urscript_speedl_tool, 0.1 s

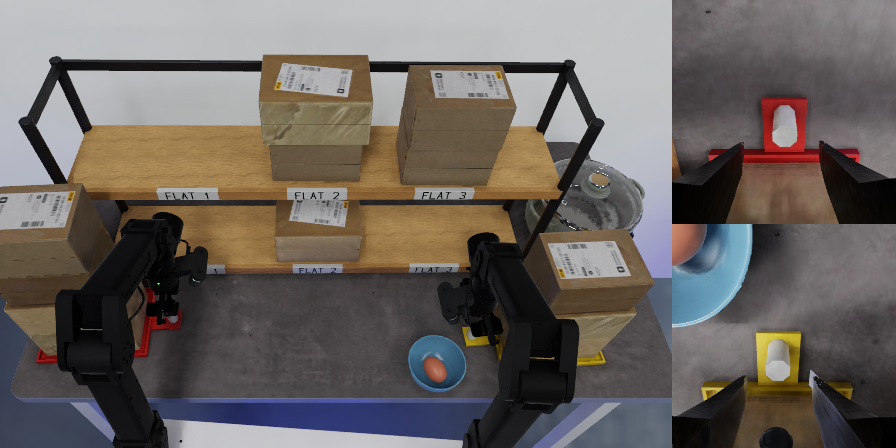R 322 1010 525, 10 100 1, -8 0 100, 47. L -334 1009 560, -11 99 0, 9 1 -100, 54. Camera 1084, 2 79 61, 100 -2 0

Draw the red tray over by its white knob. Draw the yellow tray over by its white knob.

speedl(in_tool([-0.002, 0.005, -0.002, 0.00, 0.00, 0.00]), a=5) # right
rq_move(121) # right
speedl(in_tool([-0.005, 0.003, -0.001, 0.00, 0.00, 0.00]), a=5) # left
rq_move(104) # left
